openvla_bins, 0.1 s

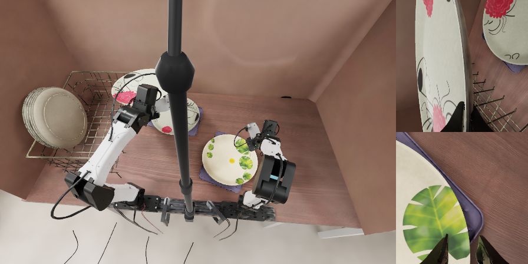R 286 51 1013, -8 2 100, 92 -39 8, 21. L -206 -128 816, -12 -37 92, 22 90 39, 3. Camera 964, 2 -54 -84

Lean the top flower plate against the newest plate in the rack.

131 133 131 128 128 128 53 120 128 126 128 123 114 0
